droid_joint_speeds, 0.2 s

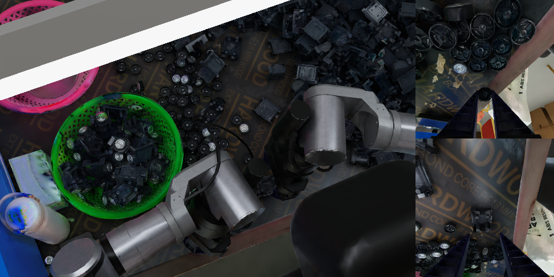R joints -36 -39 45 -114 -53 87 71, 266 -72 55, -4 18 -98, -99 14 7, 50. L joints -51 29 -69 -104 52 106 73, 216 126 28, -11 27 -96, -91 -41 -1, 23. Camera 100 142 1211, 25 -11 -96, -41 -91 0

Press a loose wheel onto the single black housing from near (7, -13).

[0.00, 0.00, 0.00, 0.00, 0.00, 0.00, 0.00, 0.51, -0.25, -0.06, -0.27, 0.27, 0.24, -0.17, -0.04, 0.96]
